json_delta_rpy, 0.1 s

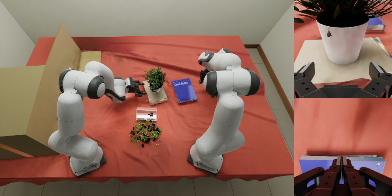R 552 -454 115, -6 25 -97, -98 -22 0, 1. L 512 8 76, 19 -90 -40, -98 -20 -1, 85. Camera -186 8 1181, 48 -1 -88, -2 -100 1

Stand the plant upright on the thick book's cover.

{"right": {"grip": 0.00}, "left": {"position": {"x": 0.1, "y": 0.2, "z": -0.4}}}
